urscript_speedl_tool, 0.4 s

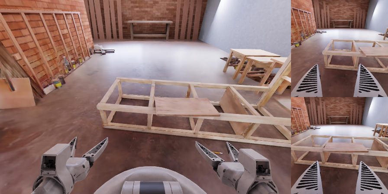R 285 448 290, 0 38 93, 100 1 0, 119. L -224 431 297, 2 36 93, 100 -1 -2, 119. Base. Head 0 36. Camera 989, 0 57 82, 100 -1 0

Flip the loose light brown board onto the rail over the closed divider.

speedl(in_tool([0.000, 0.000, 0.000, 0.00, 0.00, 0.00]), a=5) # right
rq_move(1) # right
speedl(in_tool([0.000, 0.000, 0.000, 0.00, 0.00, 0.00]), a=5) # left
rq_move(3) # left
set_base([0.048, 0.013, 0.088])
set_head([0.00, 0.00])
